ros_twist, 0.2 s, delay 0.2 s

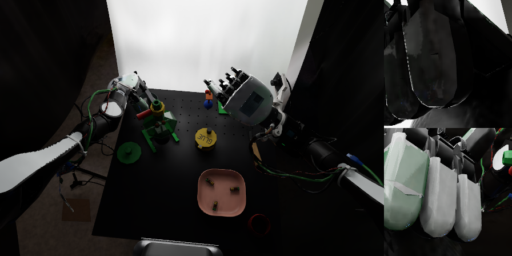R 547 -51 237, 34 78 -53, -1 -56 -83, 30, tips 38 100 70, 40 45 75, 24 75 5, 40 72 -8, 55 71 -20. L 646 163 19, 22 -68 -70, 95 31 0, 71, tips 15 -120 83, 15 -24 86, 14 -73 18, 31 -74 7, 48 -74 -3. Camera 138 -16 740, 51 3 -86, 7 -100 1

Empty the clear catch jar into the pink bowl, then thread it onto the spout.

right_twist: {linear: {x: 0.000, y: 0.000, z: 0.000}, angular: {x: 0.00, y: 0.00, z: 0.00}}
right_gripper: {position: 0.036}
right_thumb: {thumb_x: 0.000, thumb_y: 0.000, thumb_z: 0.000}
right_index: {index_x: 0.000, index_y: 0.000, index_z: 0.000}
right_middle: {middle_x: 0.000, middle_y: 0.000, middle_z: 0.000}
right_ring: {ring_x: 0.000, ring_y: 0.000, ring_z: 0.000}
right_little: {little_x: 0.000, little_y: 0.000, little_z: 0.000}
left_twist: {linear: {x: -0.102, y: 0.043, z: 0.128}, angular: {x: 0.08, y: 0.01, z: -0.28}}
left_gripper: {position: 0.027}
left_thumb: {thumb_x: 0.000, thumb_y: 0.000, thumb_z: 0.000}
left_index: {index_x: 0.000, index_y: 0.000, index_z: 0.000}
left_middle: {middle_x: 0.000, middle_y: 0.000, middle_z: 0.000}
left_ring: {ring_x: 0.000, ring_y: 0.000, ring_z: 0.000}
left_little: {little_x: 0.000, little_y: 0.000, little_z: 0.000}
